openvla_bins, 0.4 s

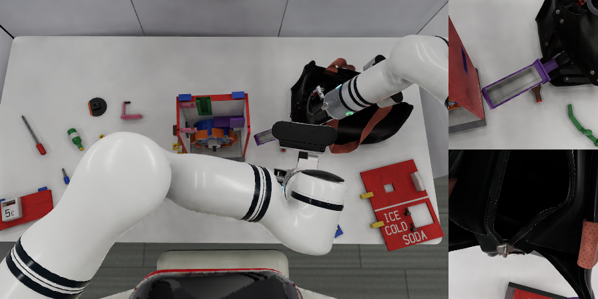R 160 -51 759, -40 24 88, 34 94 -10, 13. L 146 54 691, 13 -3 99, 98 16 -13, 15. Camera 866, 0 -25 -97

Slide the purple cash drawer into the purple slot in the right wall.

125 118 128 115 150 155 0 128 127 128 128 128 128 65
